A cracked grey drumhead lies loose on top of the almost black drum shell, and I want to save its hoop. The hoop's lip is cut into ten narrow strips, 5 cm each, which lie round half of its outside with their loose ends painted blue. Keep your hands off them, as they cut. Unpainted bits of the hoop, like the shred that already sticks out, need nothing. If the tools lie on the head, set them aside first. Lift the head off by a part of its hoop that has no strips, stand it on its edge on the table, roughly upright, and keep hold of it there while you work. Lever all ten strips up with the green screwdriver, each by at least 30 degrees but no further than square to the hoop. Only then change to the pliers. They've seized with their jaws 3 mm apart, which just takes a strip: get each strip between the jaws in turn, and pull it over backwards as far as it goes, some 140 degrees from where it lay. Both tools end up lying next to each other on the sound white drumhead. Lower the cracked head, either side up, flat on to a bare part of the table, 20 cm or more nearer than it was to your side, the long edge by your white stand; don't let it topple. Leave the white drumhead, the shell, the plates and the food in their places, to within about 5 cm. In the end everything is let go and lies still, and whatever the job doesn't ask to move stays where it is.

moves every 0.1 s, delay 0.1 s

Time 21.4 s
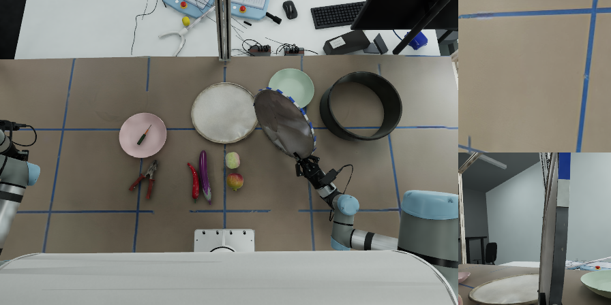C576 R570815334438489578577511563011 L278793314470594484594532507046

L489502495500485543500
L492497499504488546500
L497491504507492548500
L502486510511496548500
L510482516515501548500
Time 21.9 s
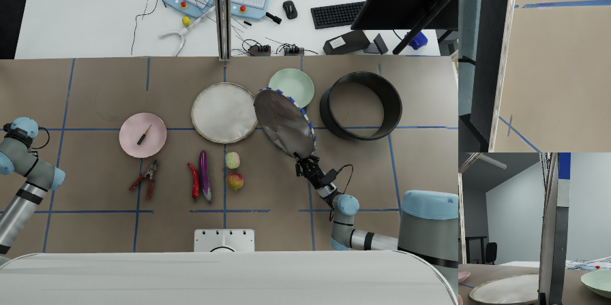C576 R570815334438489578577511563011 L274794313434572476569570521046

L518479522519506546500
L527477527522511543500
L536477532524516540500
L545477535525520536500
L554479537526524532500
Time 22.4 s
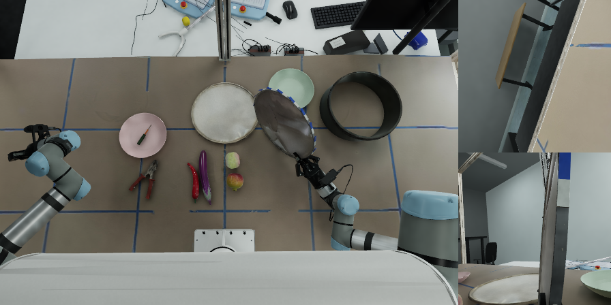C576 R570815334438489578577511563011 L279787319407536491531589533046

L561482538525527527500
L567485537525529522500
L570489535523529518500
L571493532521529514500
L569496528519528510500
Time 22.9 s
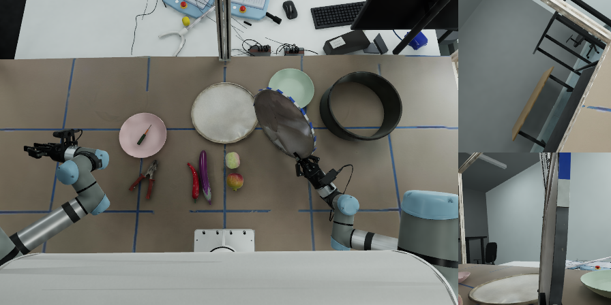C576 R570815334438489578577511563011 L296782330403506523517585550046

L564498523516526507500
L557499518513523505500
L547500514510519503500
L535501509507514502500
L523501506505509501500
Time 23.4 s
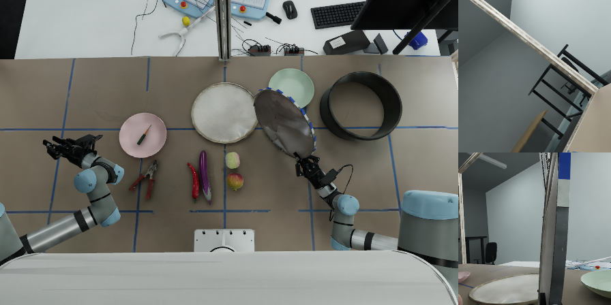C576 R570815334438489578577511563011 L314781337412493547525578558046

L514500503503505500500
L508500502
L504500501
L502500501
hold
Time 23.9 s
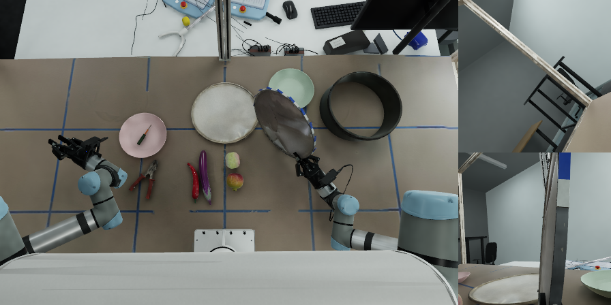C576 R570815334438489578577511563011 L318782338415491552528576559046

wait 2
L501498501
L502495504502502501500
L504489508505504503500
L507482513508508504500
L510475518511512506500
L515469523514516507500
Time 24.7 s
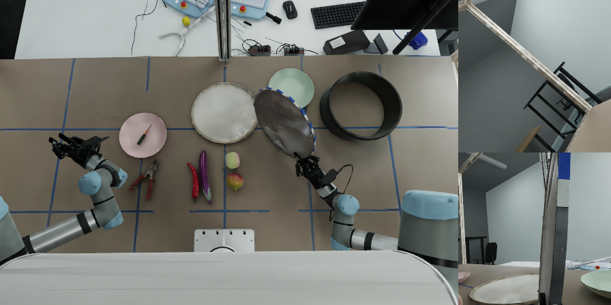C576 R570815334438489578577511563011 L319780339416489553529575560046

L521465528516521507500
L528463532517525507500
L536463535517530507500
L544466537515534506500
L553471538513538505500
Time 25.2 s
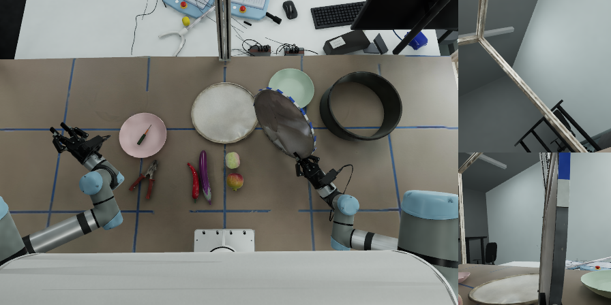C576 R570815334438489578577511563011 L327769349432472568538566565046

L560480538509541503500
L567490536505544500500
L572502534499546497500
L575515529493547494500
L575529523487546492500
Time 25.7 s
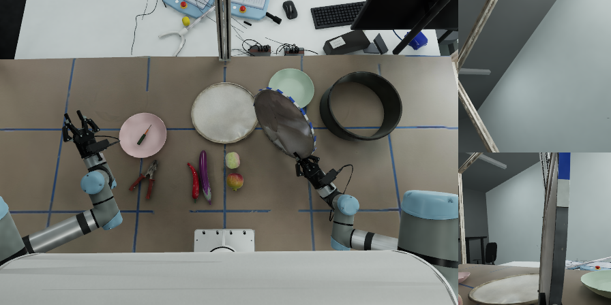C576 R570815334438489578577511563011 L346763360468463587562561549046

L574543516480544489500
L570555508474541487500
L564566499469538486500
L556574490464533485500
L548580482460528484500
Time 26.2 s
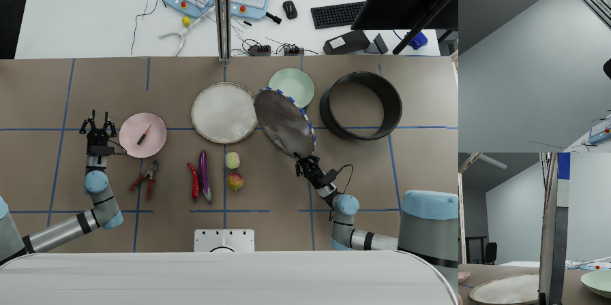C576 R570815334438489578577511563011 L368776365509484598582558502046

L538583473457523484500
L529583466455518485500
L520580460455513486500
L512575456456508487500
L506569454458504489500
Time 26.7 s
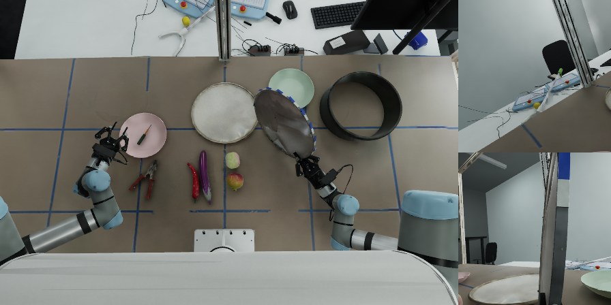C576 R570815334438489578577511563011 L380797358532519593585538463046

L501561454461501490500
L498552456466499492500
L496542461471498494500
L495533468477497496500
L495524476483498497500
